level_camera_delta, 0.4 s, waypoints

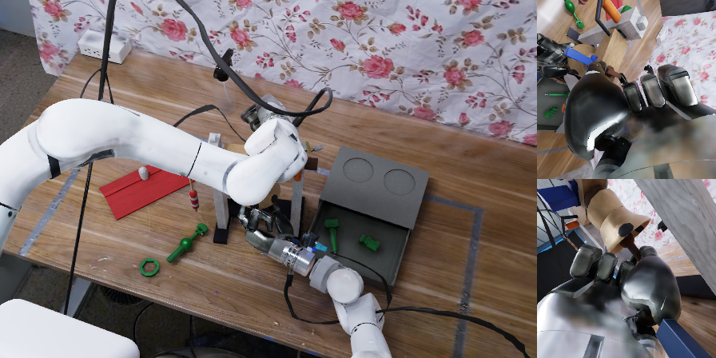R -25 1169 746, -14 -17 98, 99 0 14, 13, tips 4 -160 235, 4 -181 237, 9 -149 145, 31 -152 138, 49 -153 126. L -23 983 741, -49 87 9, 12 -4 99, 32, tips -33 151 226, -33 194 224, -17 159 128, 3 162 122, 21 171 111. Camera 1311, 0 83 56, 100 0 0

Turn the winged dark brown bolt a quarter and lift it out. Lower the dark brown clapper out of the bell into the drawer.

R500500500501499501492 L501483499500500500487
